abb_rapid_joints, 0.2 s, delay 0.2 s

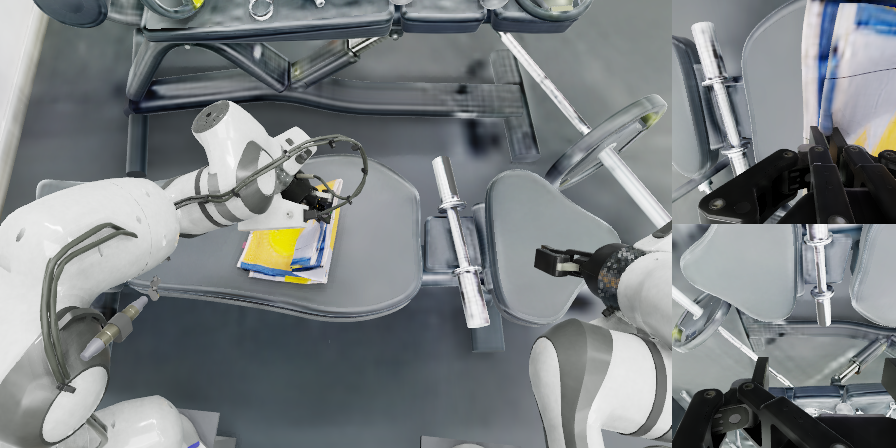R joints -3 -64 -6 -160 -3 125 -9, 347 -353 401, 49 0 -87, -4 100 -2, 88. L joints 27 6 -49 -135 -39 140 12, 458 35 169, -7 -49 -87, 5 87 -50, 9. Camera 72 -17 1126, 37 2 -93, 10 -99 1
T_ROB_R: MoveAbsJ [-2.9,-63.7,-6.3,-160.2,-2.9,125.4,-9.4], vmax, fine, tool0;
T_ROB_R: g_MoveTo 88.2;
T_ROB_L: MoveAbsJ [26.5,6.1,-48.5,-135.3,-39.5,139.7,11.6], vmax, fine, tool0;
T_ROB_L: g_MoveTo 9.1;

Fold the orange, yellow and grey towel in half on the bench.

T_ROB_R: g_MoveTo 88.8;
T_ROB_L: MoveAbsJ [31.7,5.6,-44.9,-137.1,-47.2,134.6,27.6], vmax, fine, tool0;
T_ROB_L: g_MoveTo 0.0;
